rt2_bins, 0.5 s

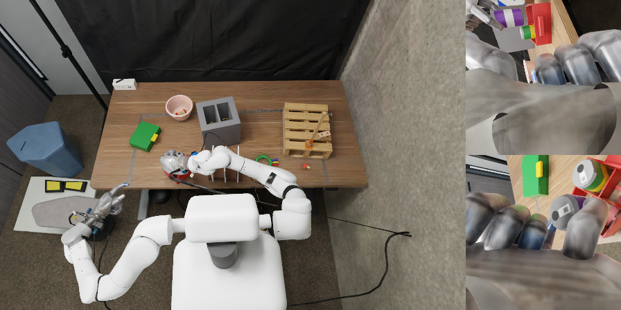R 411 234 159, 69 2 -72, -6 -100 -8, 45, tips -51 -142 219, -55 -210 221, -19 -163 137, 2 -167 131, 22 -172 125. L 272 461 130, 23 -97 7, 75 13 -65, 91, tips -54 115 214, -58 225 215, -11 152 136, 10 155 132, 31 158 127. Camera -188 -30 1350, 46 -1 -89, -4 -100 -1

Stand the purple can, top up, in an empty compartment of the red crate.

0 127 132 120 124 127 132 255 128 128 128 128 128 128 128 128 128 128 128 128 128 128 128 128 128 128 128 128 128 14 128 128 128 128 128 128 128 128 128 128 128 128 128 128 128
